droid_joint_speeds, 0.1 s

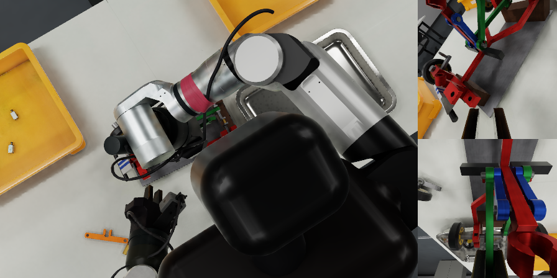R joints -107 -19 97 -79 -88 88 -87, 298 -31 158, -4 -40 -91, 100 -9 0, 8. L joints -8 56 -58 -117 -60 32 39, 234 124 84, 72 -45 -53, -70 -47 -54, 16. Camera 89 63 1285, 15 -9 -98, -53 -85 0

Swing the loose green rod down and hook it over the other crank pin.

[0.10, -0.51, -0.01, -0.68, 0.23, -0.50, 0.20, 1.00, 0.00, 0.00, 0.00, 0.00, 0.00, 0.00, 0.00, 0.68]
